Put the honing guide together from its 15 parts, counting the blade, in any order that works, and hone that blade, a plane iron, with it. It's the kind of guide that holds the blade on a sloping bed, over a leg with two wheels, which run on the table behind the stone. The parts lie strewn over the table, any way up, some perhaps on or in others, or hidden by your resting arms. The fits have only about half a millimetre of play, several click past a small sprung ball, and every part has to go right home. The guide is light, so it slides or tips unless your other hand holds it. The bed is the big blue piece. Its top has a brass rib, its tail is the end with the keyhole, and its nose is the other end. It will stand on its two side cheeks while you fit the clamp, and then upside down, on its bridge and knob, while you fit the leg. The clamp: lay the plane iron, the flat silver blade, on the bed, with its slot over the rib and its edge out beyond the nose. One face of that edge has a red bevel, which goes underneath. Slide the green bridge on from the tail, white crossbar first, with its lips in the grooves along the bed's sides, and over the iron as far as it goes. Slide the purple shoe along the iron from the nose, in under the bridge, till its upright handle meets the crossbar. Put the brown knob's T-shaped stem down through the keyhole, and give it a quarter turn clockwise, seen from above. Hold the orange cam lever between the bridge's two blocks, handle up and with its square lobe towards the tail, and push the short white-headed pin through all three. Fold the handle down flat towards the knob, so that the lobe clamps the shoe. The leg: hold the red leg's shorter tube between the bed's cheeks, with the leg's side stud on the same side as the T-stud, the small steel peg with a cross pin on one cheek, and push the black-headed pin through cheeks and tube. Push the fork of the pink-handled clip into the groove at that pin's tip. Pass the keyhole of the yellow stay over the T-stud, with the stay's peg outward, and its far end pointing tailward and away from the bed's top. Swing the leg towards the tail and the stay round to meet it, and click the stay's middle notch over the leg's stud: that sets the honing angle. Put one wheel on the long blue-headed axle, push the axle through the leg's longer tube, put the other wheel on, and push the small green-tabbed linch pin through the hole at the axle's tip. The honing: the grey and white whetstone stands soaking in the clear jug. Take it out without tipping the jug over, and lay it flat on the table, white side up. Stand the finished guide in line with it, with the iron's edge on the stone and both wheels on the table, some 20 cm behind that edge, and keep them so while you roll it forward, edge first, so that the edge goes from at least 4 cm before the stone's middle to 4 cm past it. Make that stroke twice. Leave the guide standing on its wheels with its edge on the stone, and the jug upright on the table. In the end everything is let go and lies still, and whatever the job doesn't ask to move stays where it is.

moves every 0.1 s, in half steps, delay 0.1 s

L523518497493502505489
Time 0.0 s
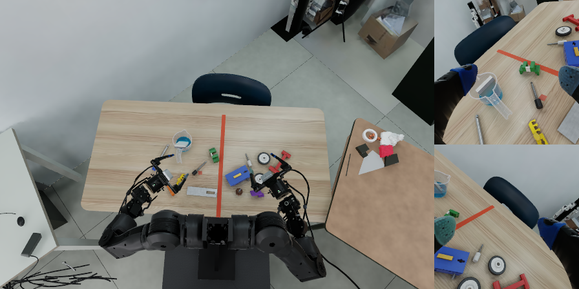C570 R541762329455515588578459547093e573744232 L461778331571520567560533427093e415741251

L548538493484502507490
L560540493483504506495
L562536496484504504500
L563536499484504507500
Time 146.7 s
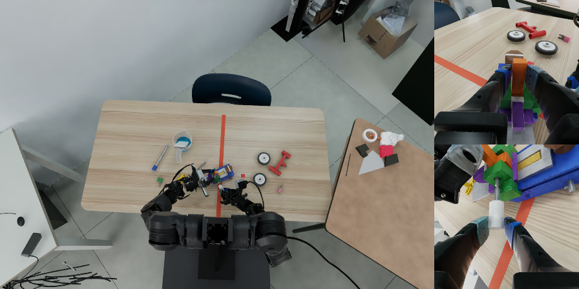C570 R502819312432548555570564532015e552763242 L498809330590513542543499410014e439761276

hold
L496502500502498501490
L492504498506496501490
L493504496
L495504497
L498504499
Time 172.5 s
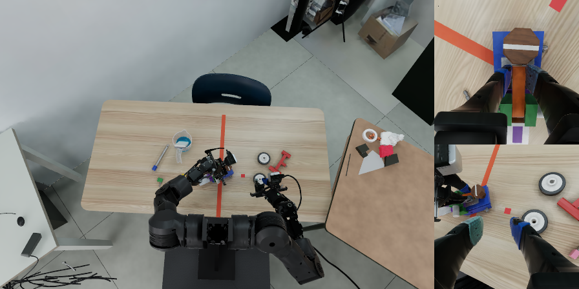C570 R543792317463560571593531522030e572745231 L506821335532593515541501409014e452758292

L500500500500500500488
hold
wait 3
L500494500506500485490
L499488502513500473490
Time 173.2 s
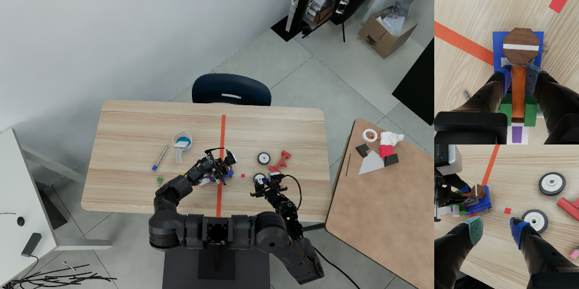C570 R543792317463560571593531522030e572745231 L507820336534592517540502408014e452758291

L491494499508498482490
L482502499
L491502499
L495502501
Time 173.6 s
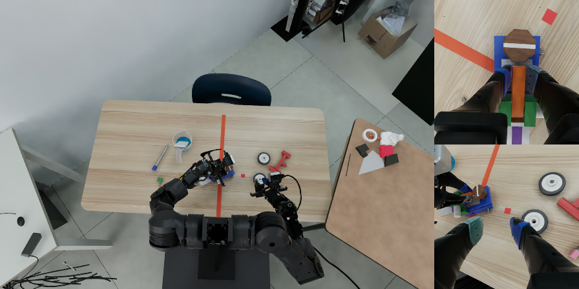C570 R543792317463560571593531522030e572745231 L507819335544587521541501409014e448759289

L495502501
L495500501
L495500501
L495502501
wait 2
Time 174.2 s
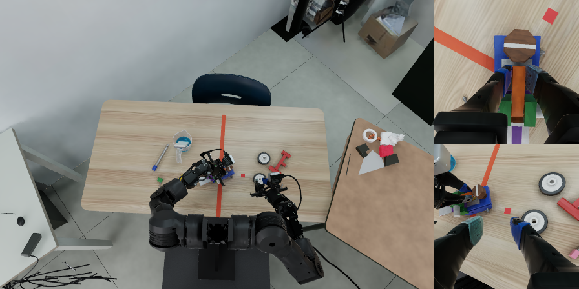C570 R543792317463560571593531522030e572745231 L507819335544587521541501409014e448759289

L497500501499500502540
L497500501499500502540
L502500501500500500540
L500500500500500500539
L503500499500502500526
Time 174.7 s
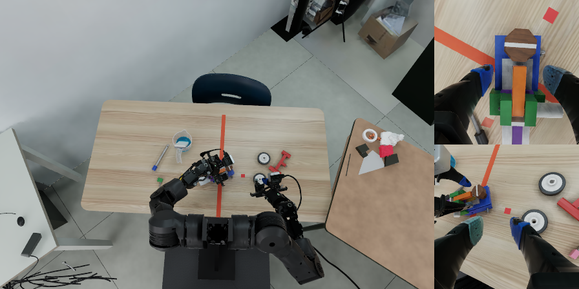C570 R543792317463560571593531522030e572745231 L507819335544587521541501409064e447759289

L503500499500500500511
hold
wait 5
L497500498495500513500
L491502495488500525500
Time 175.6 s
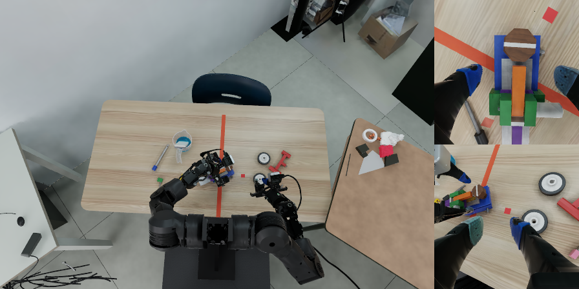C570 R543792317463560571593531522030e572745231 L506819335542589520541501409082e448759289

L497498498487500527500
L500498500489500528500
L504496500494502515500
L511494502
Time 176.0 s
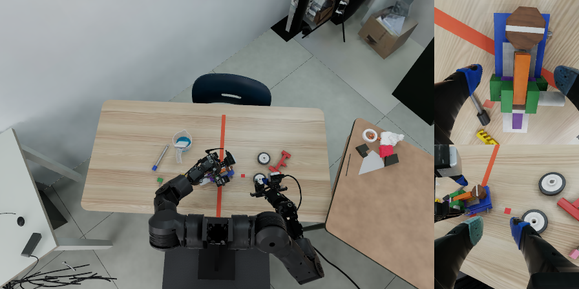C570 R543792317463560571593531522030e572745231 L503820334524596512541501409082e452758292

L506496501
L502498501
hold
L504504500
L506512501
L506514501
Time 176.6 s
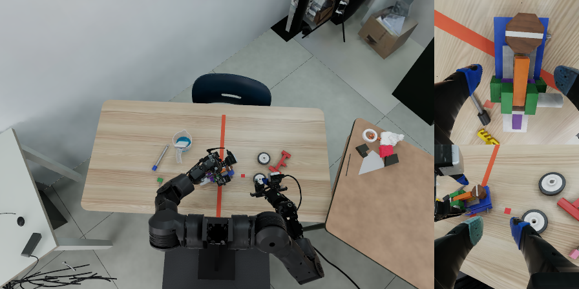C570 R543792317463560571593531522030e572745231 L504821334523597512541501409082e454757293

L506514501
L508512502
L509514501
L509512501
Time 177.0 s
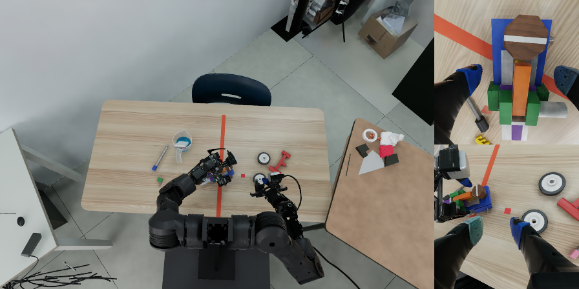C570 R543792317463560571593531522030e572745231 L505824334523597511542501409082e456758293

L506512501
L508512502
L508514502
L507508500
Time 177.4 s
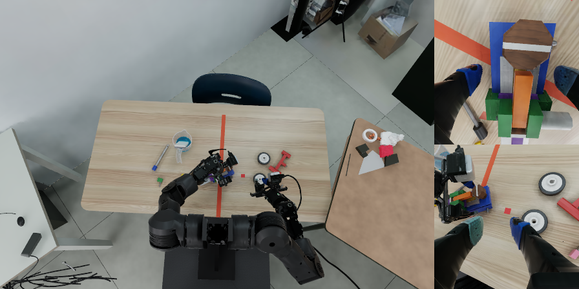C570 R543792317463560571593531522030e572745231 L505827335523597511542501409082e458758293

L504502500
hold
hold
hold
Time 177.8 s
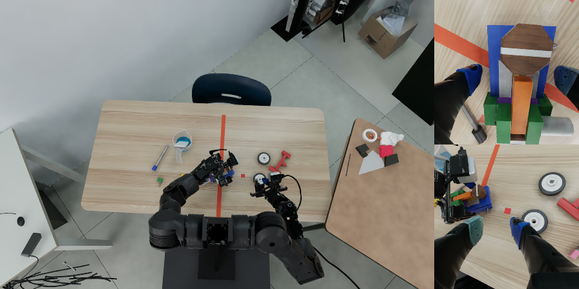C570 R543792317463560571593531522030e572745231 L506827335523597511541501409082e459757294

L502500501501504498460
L502500501501502498460
L498500499500500500460
L498500499500500500460
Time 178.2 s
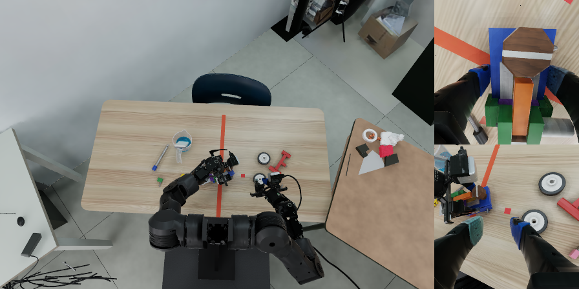C570 R543792317463560571593531522030e572745231 L506827335524596511540501408060e459757294

L498500499500500500460
L498500499500500500460
hold
hold
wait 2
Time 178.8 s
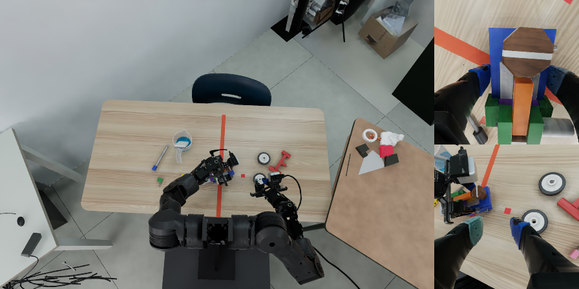C570 R543792317463560571593531522030e572745231 L507827335524596511540501408060e459757294

L502472501495492497490
L502446504488486493490
L506452513485478487490
L502472520483470486490
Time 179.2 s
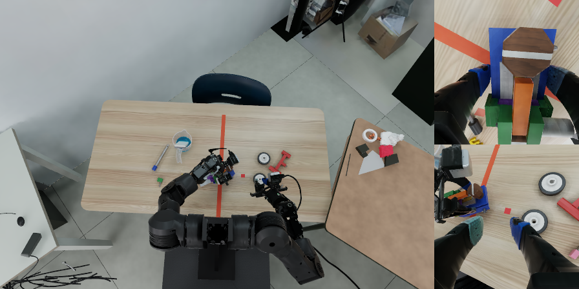C570 R543792317463560571593531522030e572745231 L507822334526596506545493411060e457757294

L502486517480468486490
L503488515478468485490
L510484515479470484490
L514480515480470482490
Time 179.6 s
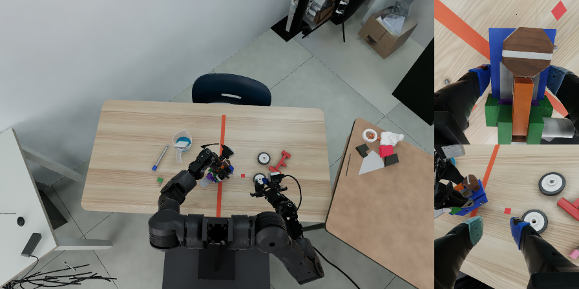C570 R543792317463560571593531522030e572745231 L506820336534594498562476425060e458757295

L514480515479470484490
L510482515479470484490
L512482516479470484490e503486515
L513482514478470483490e503486515
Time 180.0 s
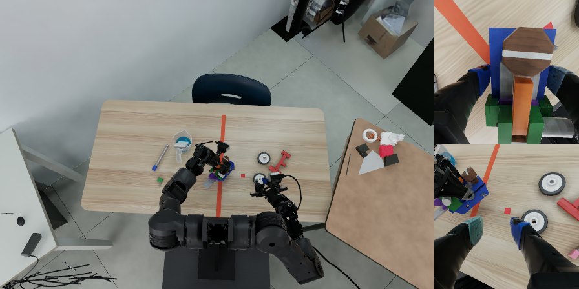C570 R543792317463560571593531522030e572745231 L507818337545589493573459445060e459756296

L509482517479470484490
L508480518479468484490
L513480514479470484490
L513480514479470484490
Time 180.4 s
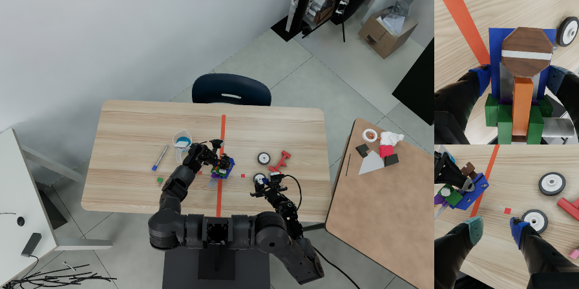C570 R543792317463560571593531522030e572745231 L507816340555583491578445469060e460754298

L514480512479470481490
L514480512479472481490
L513482514478472483490
L514480515478470483490
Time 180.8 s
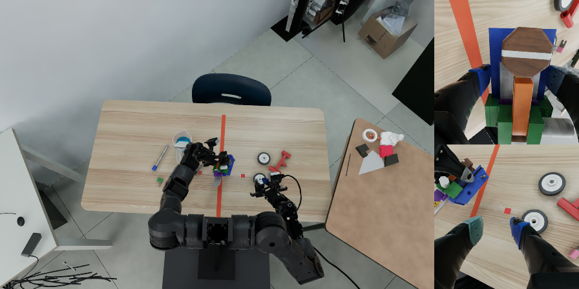C570 R543792317463560571593531522030e572745231 L508814341565575491575434495060e460754298

L514478515479470481490
L515478513479470481490
L512482511478470483490
L513482510479470481490
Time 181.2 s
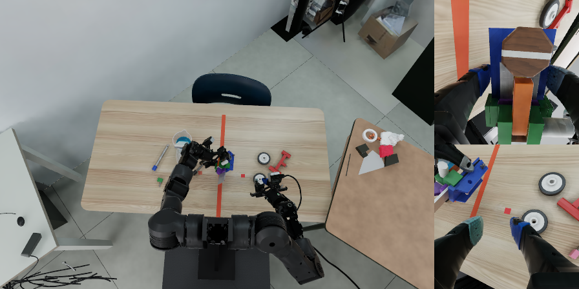C570 R543792317463560571593531522030e572745231 L509811344574567496567428521060e461753299

L511486509477470480490
L508486509477470480490e513510489
L507484511478470483490e515512486
L517482507477470480490
